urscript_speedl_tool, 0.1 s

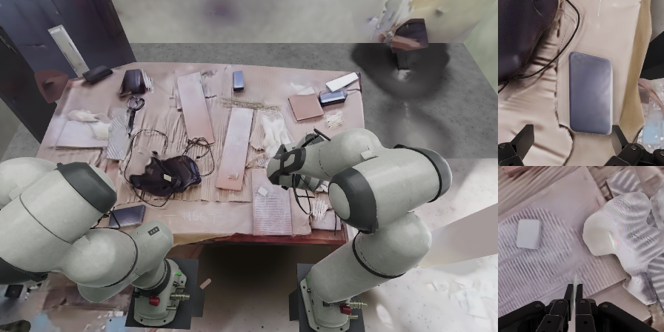R 167 1046 535, -15 98 9, 46 -1 89, 6. L -542 1001 409, 20 97 10, 16 7 -98, 88. Camera 1109, 1 86 51, 100 -1 0

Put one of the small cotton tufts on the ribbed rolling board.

speedl(in_tool([0.069, -0.040, 0.038, -0.09, -0.19, 0.47]), a=5) # right
rq_move(255) # right
speedl(in_tool([0.000, 0.000, 0.000, 0.00, 0.00, 0.00]), a=5) # left
rq_move(0) # left
